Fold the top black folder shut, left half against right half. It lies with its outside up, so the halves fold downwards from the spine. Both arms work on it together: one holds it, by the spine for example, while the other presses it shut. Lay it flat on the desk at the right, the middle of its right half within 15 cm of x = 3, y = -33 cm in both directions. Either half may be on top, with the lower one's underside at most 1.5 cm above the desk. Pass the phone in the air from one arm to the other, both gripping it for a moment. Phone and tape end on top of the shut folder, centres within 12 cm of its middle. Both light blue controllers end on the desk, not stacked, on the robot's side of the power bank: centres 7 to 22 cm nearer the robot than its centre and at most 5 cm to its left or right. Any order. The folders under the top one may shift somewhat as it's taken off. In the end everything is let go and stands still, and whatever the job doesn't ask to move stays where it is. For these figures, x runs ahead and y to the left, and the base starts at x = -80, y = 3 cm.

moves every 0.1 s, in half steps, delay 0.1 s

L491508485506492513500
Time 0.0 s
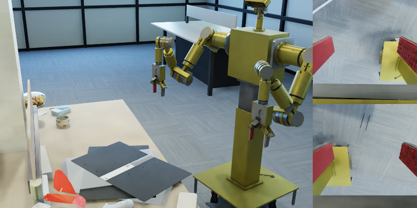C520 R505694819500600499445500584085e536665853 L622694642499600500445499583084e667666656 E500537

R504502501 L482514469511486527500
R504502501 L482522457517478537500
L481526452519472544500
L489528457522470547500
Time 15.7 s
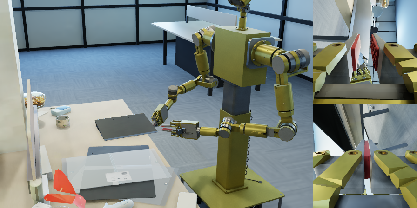C520 R494721759462518409527596507000e584687887 L511706722413515546487401507016e660686661 E500537

R479452532 L446468445479498462500e410500521
R468446527 L428466441476498461500e358478489
R460444522504500502500 L427478439474500456500
R450448513505500502500 L455480434475500454500
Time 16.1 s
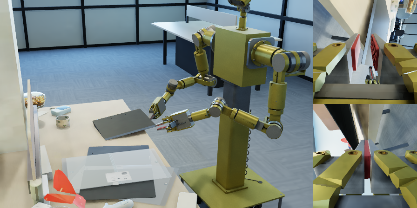C520 R489711765462519409528596508000e582685892 L502702711422548541457412521016e643683664 E500537

R445448506507500503500 L485478430474500456500
R439454499511500500514 L529484425472500455500
R437460494514498502510 L559486421473500453500
R433468493518498504540 L579488421476500455500
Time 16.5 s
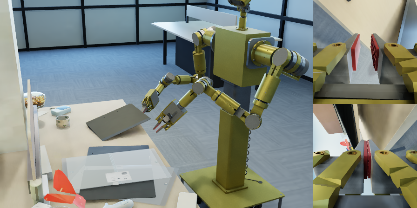C520 R478702767463525411527595516004e574686888 L503700697446579529430439536016e616668655 E500537

R430474491521498503534 L589490421477500457500e453446482
R433480493526498501529 L599494424478500460500e468460488
R436486496530498502512e413482455 L604494428480500461500
R443490501531498503505 L597498423480500467500
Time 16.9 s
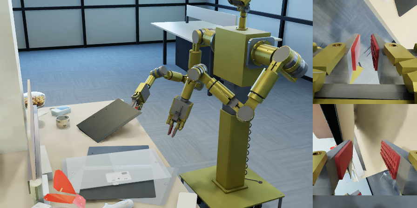C520 R464697766464541416527591533042e557684880 L524699680475596513415472544016e606656649 E500537

R447494507532498501500 L589500417480500471500
R450498513535496500500 L574508406481496479528
R453502517537496501500 L556512398482494486529
R456502520536496503500 L542516385483494495540
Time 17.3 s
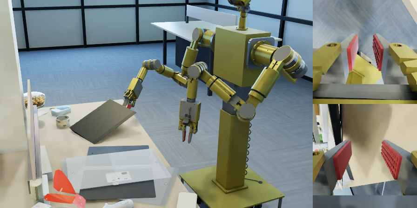C520 R453698768466561429526579555043e539676873 L541700661494600498410496544030e607652643 E500537

R459502523537496501500 L530518378482492501540
R464502528537498501500 L530522373483490504536e553514460
R465500530537498501500 L532522374483492504522e558516462
R468498534537496501500 L543520377482492505508
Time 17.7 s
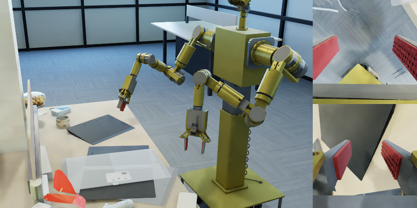C520 R446699774467579448525561576044e523665868 L547703634494599484408501539078e617652633 E500537

R468494534537496501500 L551516378482492505500
R467494536537496501500 L561514381484492506500
R469492536537496501500 L567512383484490506500
R470490539535498500500 L579512390483490504500
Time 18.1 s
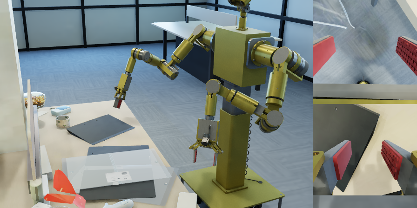C520 R439699783469590471522537590044e512651860 L557705608490595471405500532082e633654624 E500537

R471488540535498500500 L585510396483492504500e598516482
R471486540538496499500 L594508401482492505500e607518490
R471486540538496499500 L599508408482490505500
R479488528526498501500 L587506427486492502500
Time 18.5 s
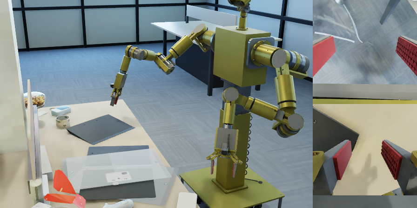C520 R433698792470595496521511597044e506638852 L575706586488590458403499526082e653656619 E500537

R486492516517498501500 L573506445488494501500
R493496506508498501500 L541506472493498501500
L518504495e513512510
L505502502e500512509
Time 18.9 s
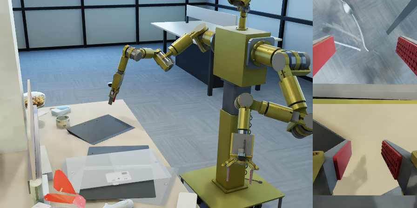C520 R431696795469595506519500598044e504632846 L587707576488586451403499522082e668656619 E500537

L501504503
L502504501
L504502502
hold
hold
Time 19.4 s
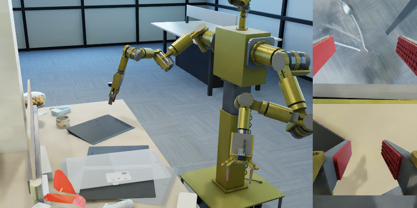C520 R431696795469595506519500598044e504632846 L587707576488586451403499523082e668657619 E500537

B505499501
B510498502
B514497502
B518496502
B518496503
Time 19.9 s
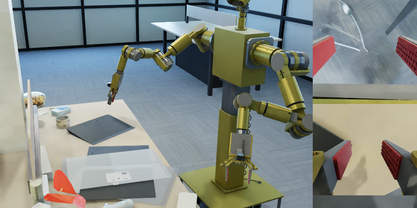C520 R429696794469595506519500598044e502632845 L585707575488586451403499523082e666657619 E500537

B519496503
B519495503
B519495503
B519495503
